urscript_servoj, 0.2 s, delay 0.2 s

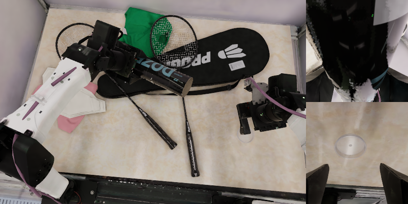R joints -1 96 69 -58 2 -17, 278 -330 73, 5 -3 -100, 27 -96 4, 81. L joints -17 111 93 -42 16 -90, 438 89 148, 38 -41 -83, 83 -25 50, 62. Camera 154 23 771, 25 2 -97, 10 -99 0
servoj([-0.0234, 1.6747, 1.2041, -1.0195, 0.0309, -0.3036]) # right
rq_move(16) # right
servoj([-0.2983, 1.9296, 1.6278, -0.7315, 0.2748, -1.5688]) # left
rq_move(72) # left

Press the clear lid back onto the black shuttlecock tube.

servoj([-0.0328, 1.6803, 1.1790, -1.0387, 0.0093, -0.3076]) # right
rq_move(14) # right
servoj([-0.2989, 1.9289, 1.6235, -0.7286, 0.2702, -1.5685]) # left
rq_move(193) # left
